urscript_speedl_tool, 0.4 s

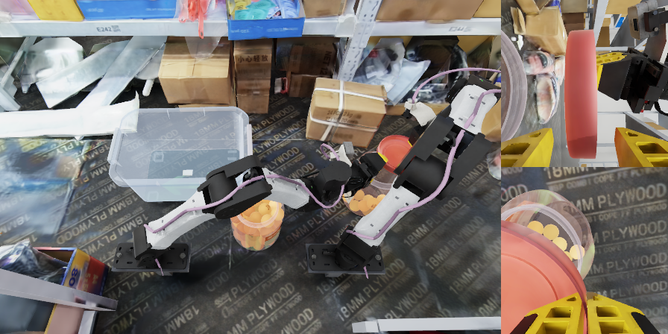R 475 705 486, -7 98 16, 89 -1 45, 1. L 359 711 423, 89 -1 45, 0 -100 -1, 43. Camera 1011, 0 86 50, 100 0 0

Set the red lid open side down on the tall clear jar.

speedl(in_tool([0.000, 0.000, 0.000, 0.00, 0.00, 0.00]), a=5) # right
rq_move(255) # right
speedl(in_tool([0.001, 0.000, 0.005, 0.00, 0.00, 0.00]), a=5) # left
rq_move(140) # left
